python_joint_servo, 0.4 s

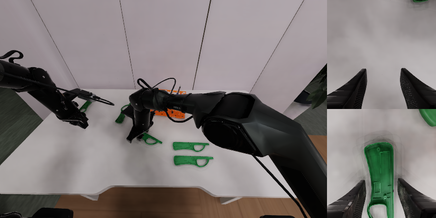R joints 49 144 -116 -1 59 -8, 324 102 17, 6 12 -99, 87 -49 -1, 45. L joints 11 100 -56 -6 43 38, 321 347 91, 11 -5 -99, -38 -93 1, 44. Camera 22 2 479, 71 1 -70, 2 -100 1
right.servo_j([0.861, 2.511, -2.031, -0.013, 1.021, -0.137])
right.gripper.move(0.045)
left.servo_j([0.184, 1.752, -0.972, -0.109, 0.747, 0.659])
left.gripper.move(0.044)

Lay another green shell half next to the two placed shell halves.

right.servo_j([0.860, 2.511, -2.016, -0.018, 1.001, -0.135])
left.gripper.move(0.045)
